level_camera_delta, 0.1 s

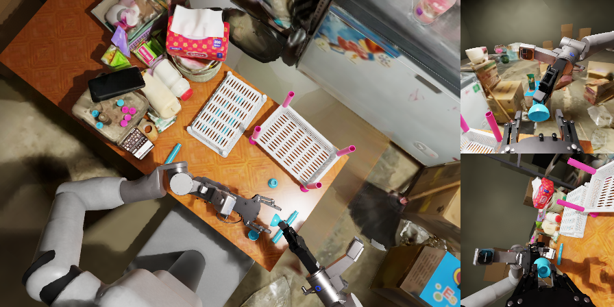R 143 882 -72, -56 14 82, 31 95 5, 20. L 112 891 -56, 91 9 -41, -42 8 -90, 59. Camera 1150, 0 99 14, 100 0 0

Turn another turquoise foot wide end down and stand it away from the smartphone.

R500500500500500500493 L494500502500500500501
